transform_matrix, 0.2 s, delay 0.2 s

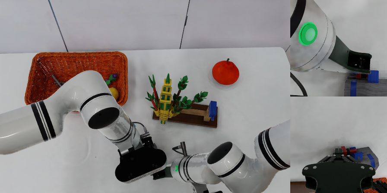R 302 -52 24, 23 30 -93, -29 93 23, 0. L 334 0 72, 6 -20 -98, -30 93 -21, 23. Camera 110 -6 764, 50 -1 -87, -2 -100 0
right matrix: -0.929 -0.288 0.231 0.302 -0.214 0.929 0.301 -0.052 -0.301 0.230 -0.925 0.024; gripper: 0.000
left matrix: -0.952 -0.300 0.057 0.334 -0.305 0.930 -0.205 0.000 0.009 -0.212 -0.977 0.072; gripper: 0.023

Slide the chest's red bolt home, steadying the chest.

right matrix: -0.929 -0.291 0.229 0.304 -0.215 0.928 0.305 -0.058 -0.301 0.234 -0.924 0.027
left matrix: -0.953 -0.298 0.056 0.334 -0.304 0.930 -0.205 0.000 0.009 -0.212 -0.977 0.072; gripper: 0.036
